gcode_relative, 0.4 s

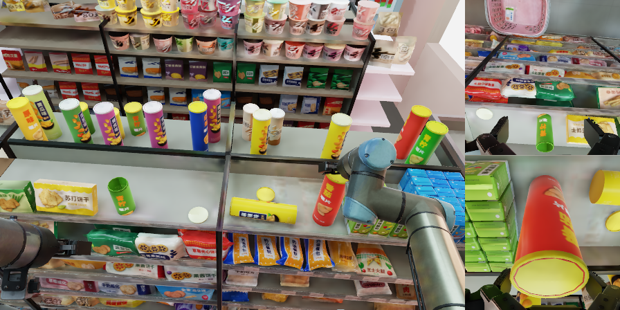R 701 -362 200, 58 -5 -81, 10 100 0, 87. L 377 354 283, 46 -1 -89, 0 100 -2, 88. Camera 2 6 939, 72 -3 -69, -1 -100 3

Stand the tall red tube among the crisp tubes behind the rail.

T1 G91 G1 X-4.0 Y0.9 Z-11.7 A-1.6 B-16.0 C0.0 S87.6
